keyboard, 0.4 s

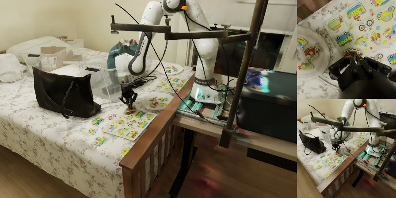R -120 676 1090, 14 97 -19, -84 2 -54, 11. Camera 718, 0 49 87, 100 0 0

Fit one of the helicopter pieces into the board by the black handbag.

> a1 f1 x11
